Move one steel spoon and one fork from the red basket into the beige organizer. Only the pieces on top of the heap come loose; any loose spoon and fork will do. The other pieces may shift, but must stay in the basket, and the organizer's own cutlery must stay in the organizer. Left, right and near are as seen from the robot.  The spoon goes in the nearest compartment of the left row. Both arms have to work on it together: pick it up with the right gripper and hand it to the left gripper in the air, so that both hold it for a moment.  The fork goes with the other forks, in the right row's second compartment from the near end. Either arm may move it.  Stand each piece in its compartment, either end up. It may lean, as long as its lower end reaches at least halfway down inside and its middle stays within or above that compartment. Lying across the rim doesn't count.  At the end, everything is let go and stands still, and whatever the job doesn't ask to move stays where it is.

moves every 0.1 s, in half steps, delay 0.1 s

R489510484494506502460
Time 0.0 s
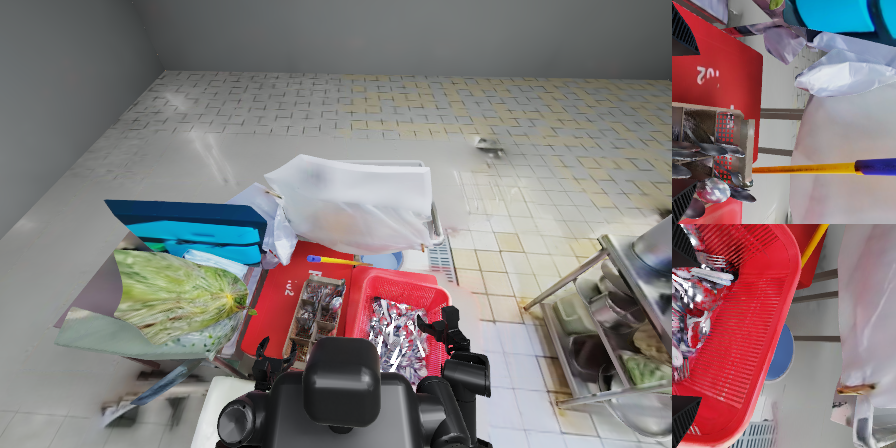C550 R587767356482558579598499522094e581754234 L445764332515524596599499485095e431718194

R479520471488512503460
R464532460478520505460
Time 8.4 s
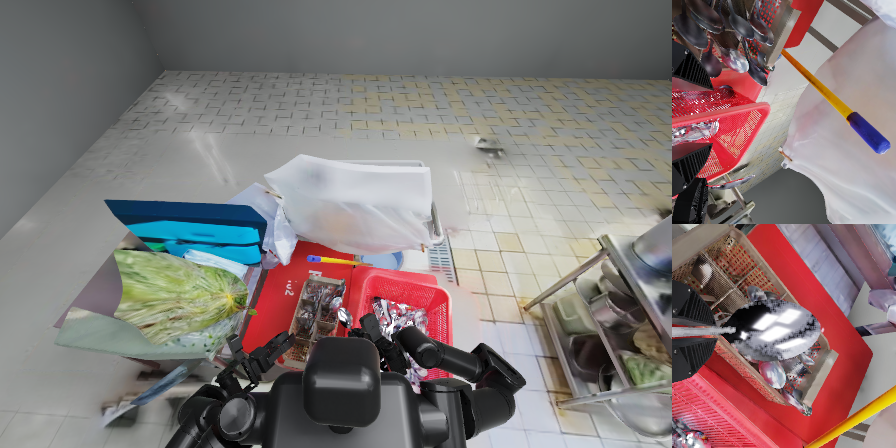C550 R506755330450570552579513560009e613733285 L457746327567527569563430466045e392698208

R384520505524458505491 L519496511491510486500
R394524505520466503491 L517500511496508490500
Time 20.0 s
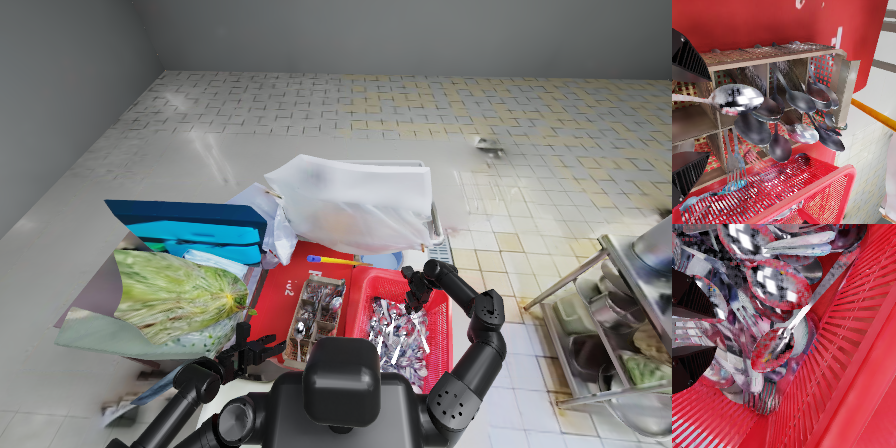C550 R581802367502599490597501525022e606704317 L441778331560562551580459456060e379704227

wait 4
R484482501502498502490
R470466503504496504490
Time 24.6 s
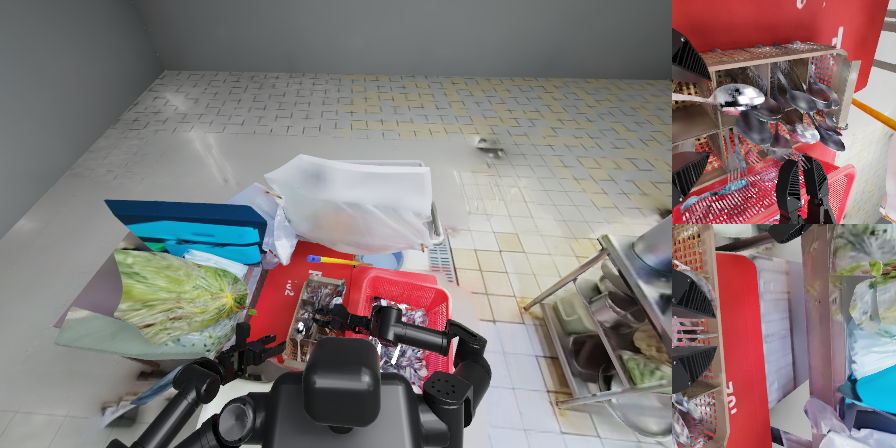C550 R472778354416544531532495594022e601733303 L441778330560562551580459456060e379704226

R520558497
R514544495
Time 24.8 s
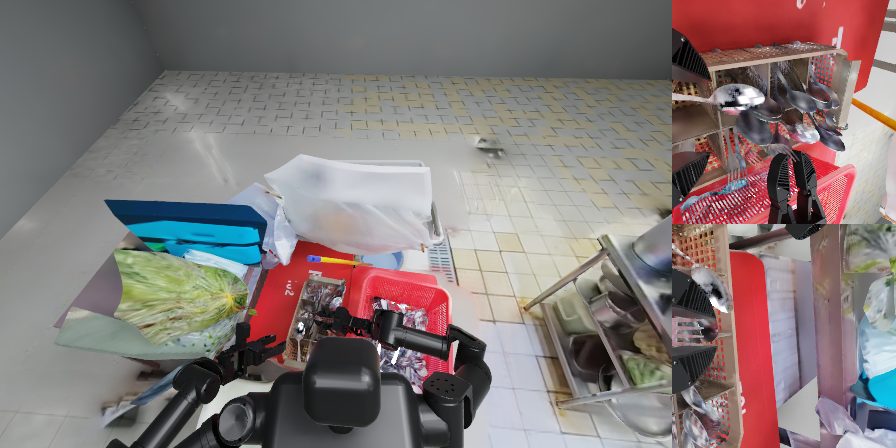C550 R473783354416544531533496594022e601735301 L441778330560562551580459456060e379704226

R512532495
R506516498
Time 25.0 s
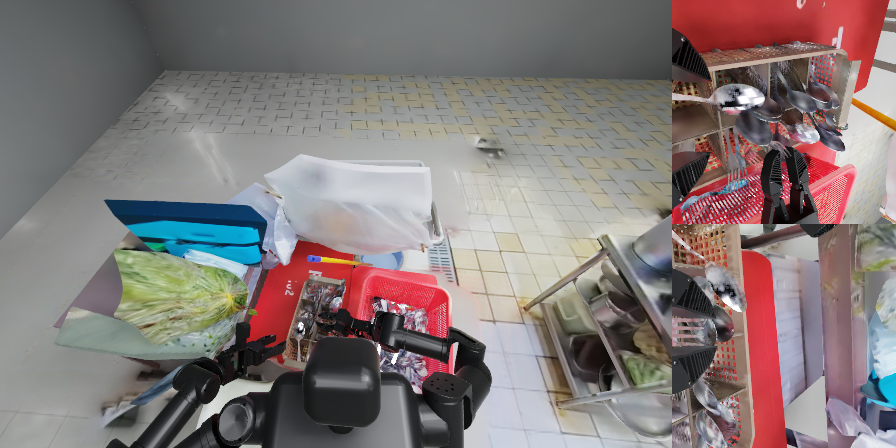C550 R475787354416544531533496594022e601736300 L441778330560562551580459456060e379704226

R502508498
hold
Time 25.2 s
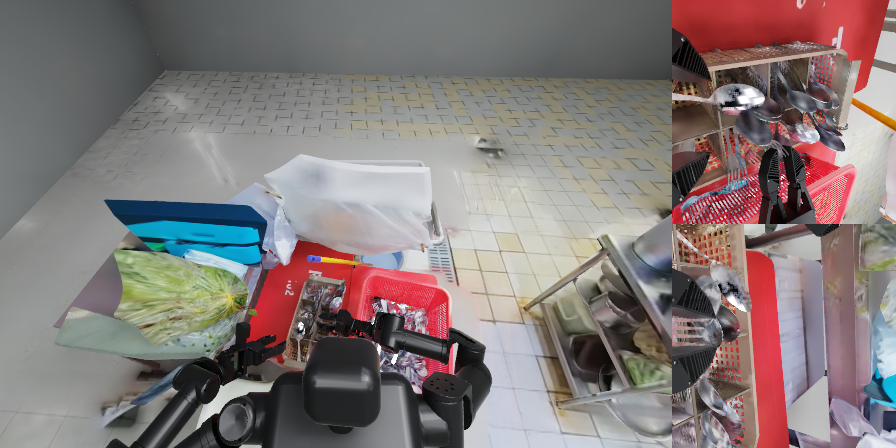C550 R475789354416544531533496594022e601736299 L441778330560562551580459456060e379704226

hold
R502500498500500502518
R502500496500500502518
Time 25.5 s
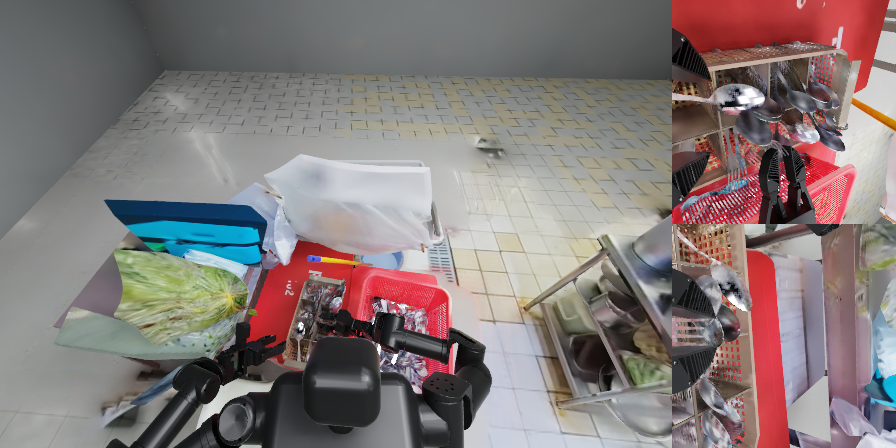C550 R475788354416544531533496594023e601736299 L441778330560562551580459456060e379704226

R506500496500500500516
R510498496500500500508
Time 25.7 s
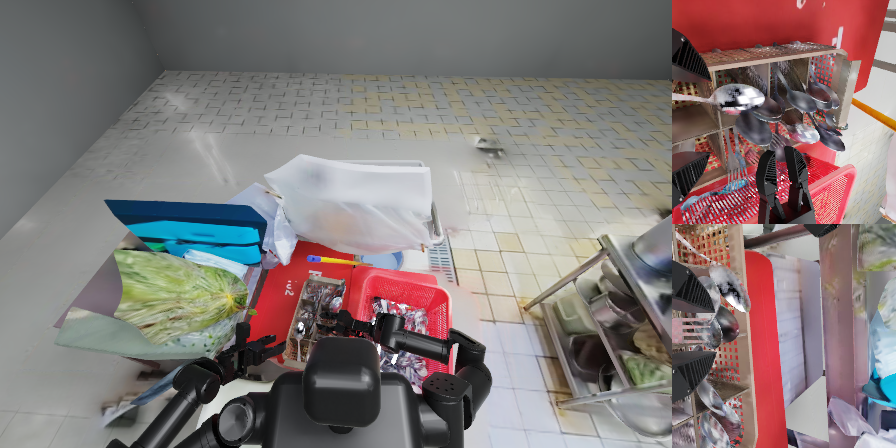C550 R475788353415543531533496594034e601736299 L441778330560562551580459456060e379704226

R524486491
R537476484
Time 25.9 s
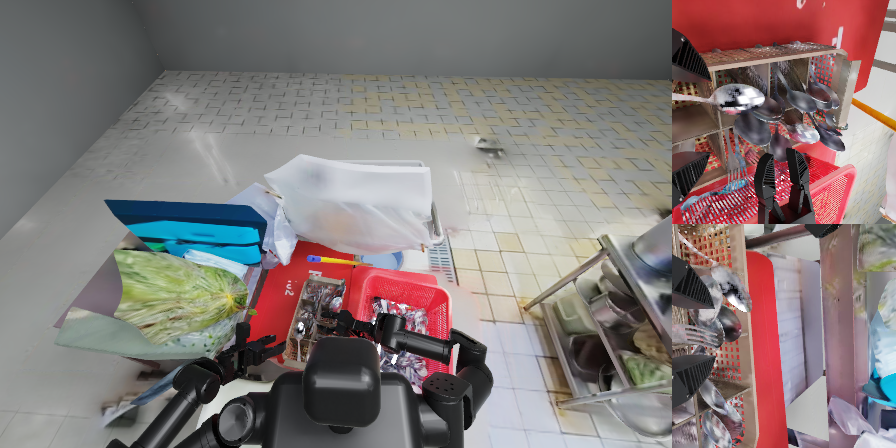C550 R477788353416543531533496594039e603735298 L441778330560562551580459456060e379704226

R547450482500500500521
R549430482500500500520
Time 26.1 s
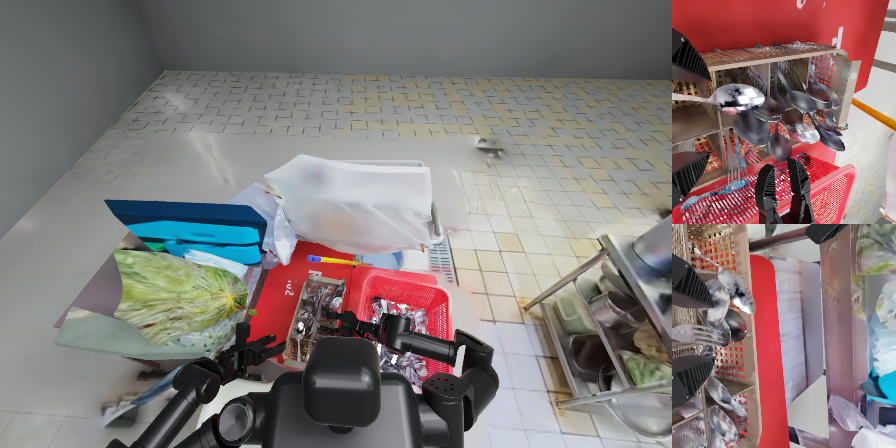C550 R481785351416544531533497594041e607733297 L441778330560562551580459456060e379704226

R540424488502500500516
R528430491502500500506
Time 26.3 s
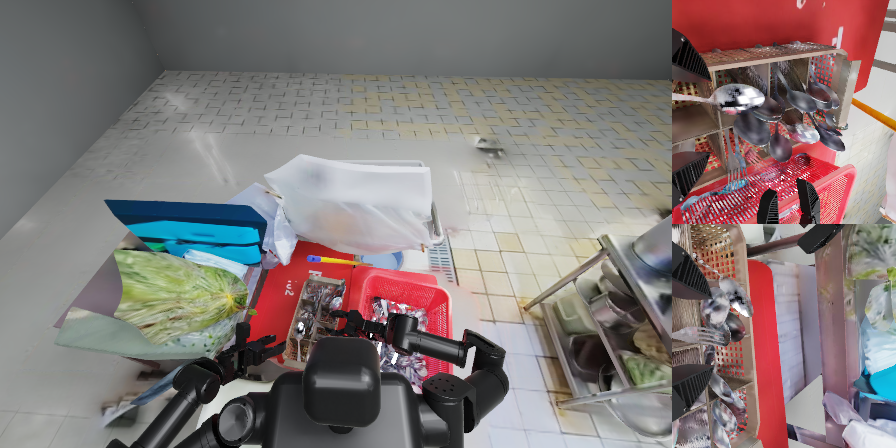C550 R486778349416544531533497594056e612728295 L441778330560562551580459456060e379704226

R516450495
R510466500e512492489
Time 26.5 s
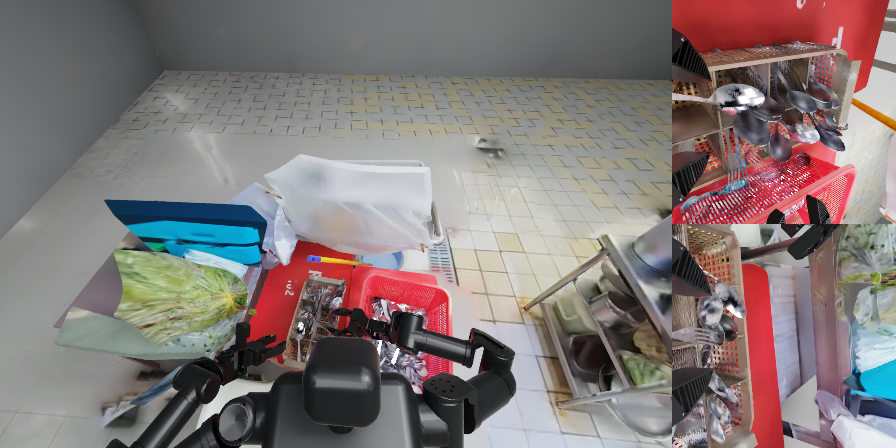C550 R488772348416544531533497594059e615725294 L441778330560562551580459456060e379704226

R506486500e504500490
R502494498
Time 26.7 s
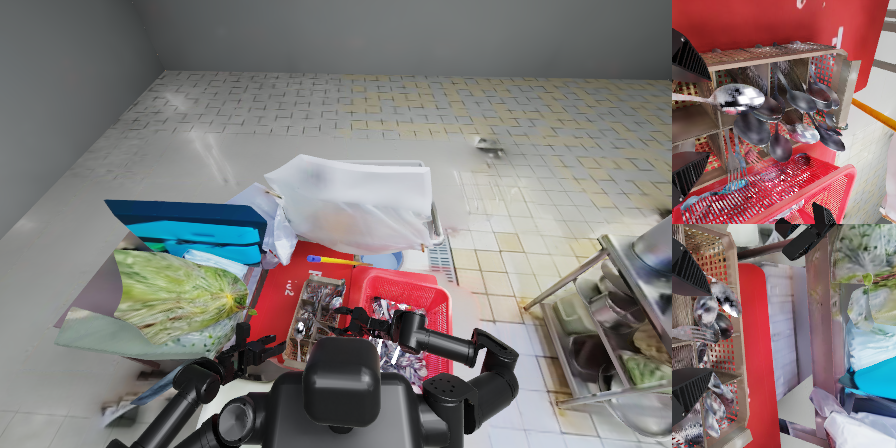C550 R489769348416544531533496594059e616724293 L441778330560562551580459456060e379704226

hold
hold
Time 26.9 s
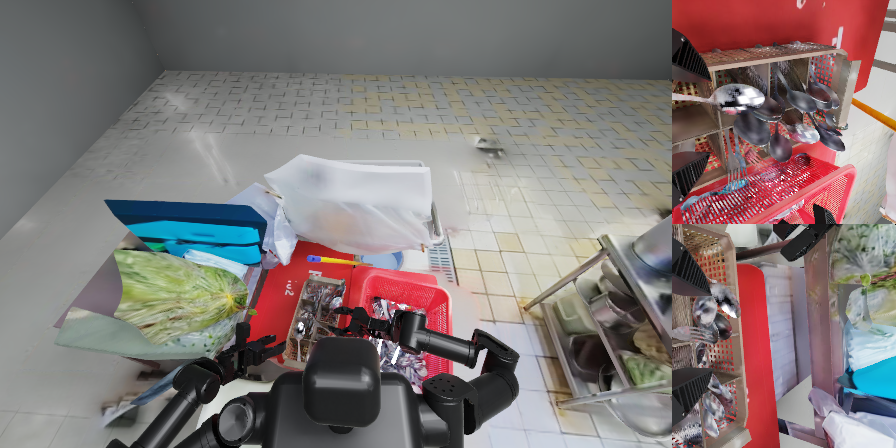C550 R489769348416543531533496594059e616724293 L441778330560562551580459456060e379704226

hold
hold
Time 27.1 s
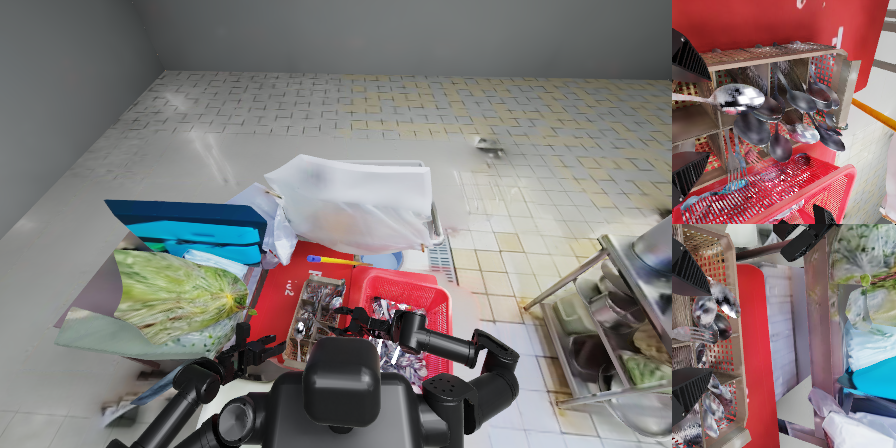C550 R489769348416543531533496594059e616724293 L441778330560562551580459456060e379704226

hold
hold
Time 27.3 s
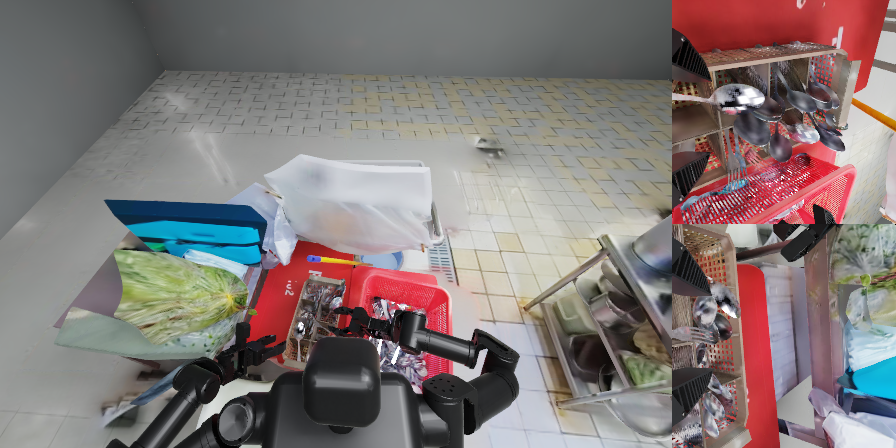C550 R489769348416544531533496594059e616724293 L441778330560562551580459456060e379704226

hold
hold
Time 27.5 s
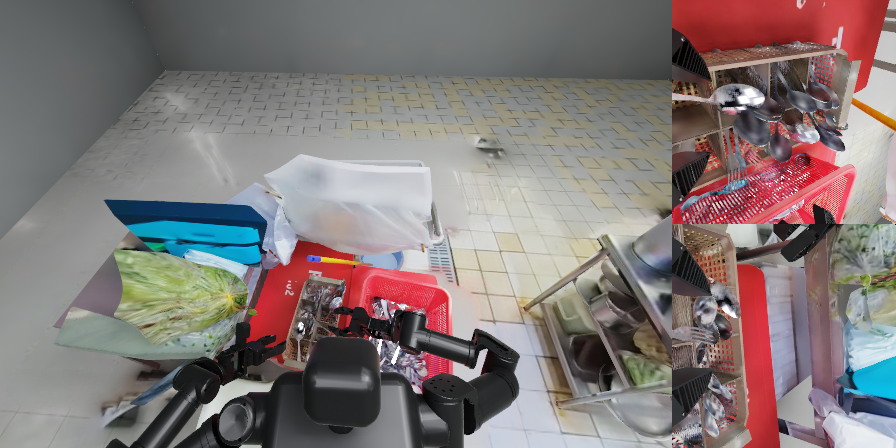C550 R489769348416544531533496594059e616724293 L441778330560562551580459456060e379704226

hold
hold
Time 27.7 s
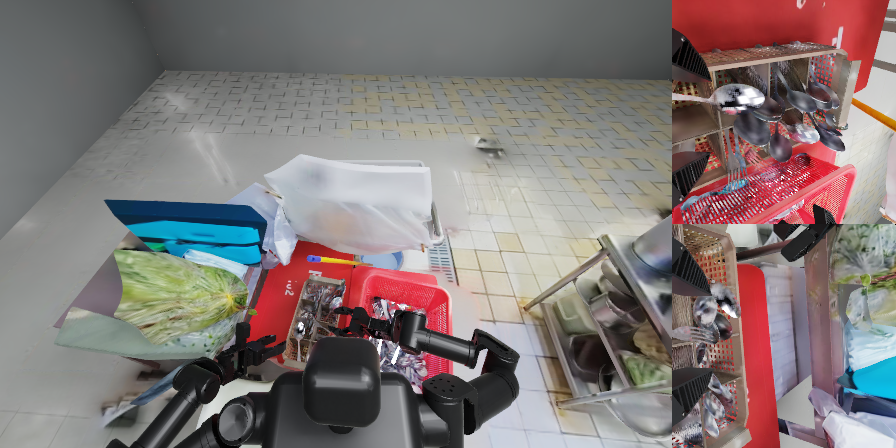C550 R489769348416544531533496594059e616724293 L441778330560562551580459456060e379704226

hold
hold
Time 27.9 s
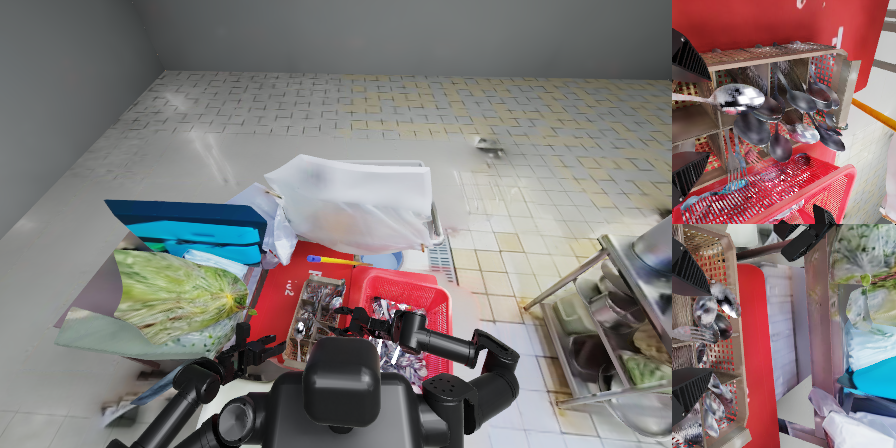C550 R489769348416544531533496594059e616724293 L441778330560562551580459456060e379704226

done
